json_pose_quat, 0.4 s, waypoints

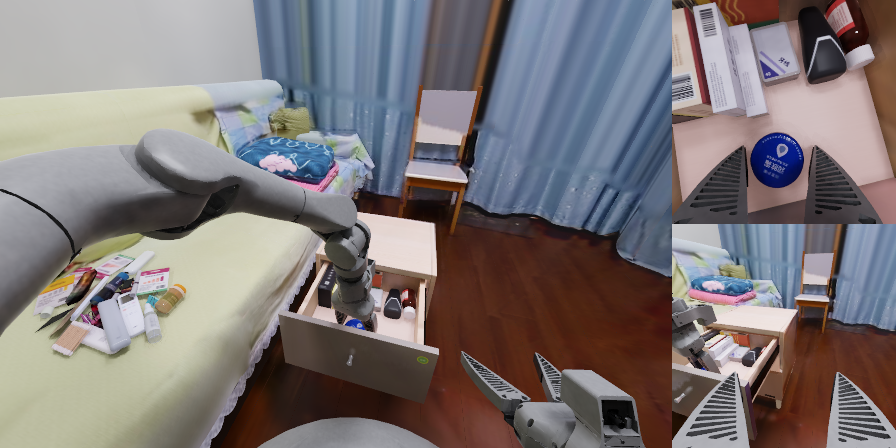R 333 -273 429, 93 -3 -37, -3 -100 1, 119. L 535 -33 259, 16 -10 -98, -49 -87 0, 84. Base. Camera 34 26 886, 87 0 -50, 0 -100 0
{"right": {"position": [0.333, -0.273, 0.429], "rotation": [0.012, 0.828, -0.010, 0.561], "gripper": 0.119}, "left": {"position": [0.535, -0.033, 0.259], "rotation": [0.026, 0.964, -0.250, 0.092], "gripper": 0.084}, "base": [0.000, 0.000, 0.000]}

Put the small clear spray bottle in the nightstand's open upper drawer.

{"right": {"position": [0.333, -0.273, 0.430], "gripper": 0.120}, "left": {"position": [0.537, -0.030, 0.286], "rotation": [0.022, 0.964, -0.249, 0.093], "gripper": 0.085}, "base": [0.000, 0.000, 0.001]}
